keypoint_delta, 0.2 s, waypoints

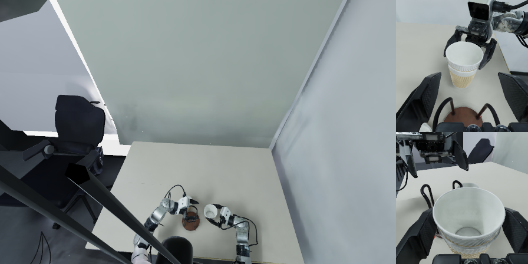R 75 967 349, -89 14 44, 44 0 90, 71. L 3 930 342, 94 33 -2, -1 -3 -100, 72. Camera 1106, 1 71 71, 100 -1 0

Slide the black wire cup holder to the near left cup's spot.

R500500500502500504498500496 L478493483497518517486520507
